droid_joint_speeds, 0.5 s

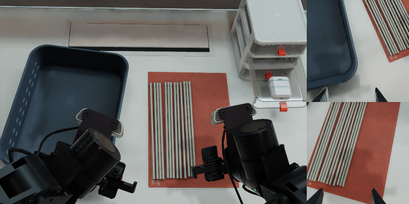R joints 28 67 49 -32 6 12, 298 -169 146, 60 20 -78, 24 -97 -6, 49. L joints -52 80 69 -48 -20 -26, 262 65 175, 53 -18 -83, -34 -94 -2, 49. Camera 4 0 861, 49 -5 -87, -2 -100 5

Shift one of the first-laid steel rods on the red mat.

[-0.72, -0.94, -0.48, 0.16, -0.68, -0.57, 0.43, 0.00, 0.00, 0.00, 0.00, 0.00, 0.00, 0.43]
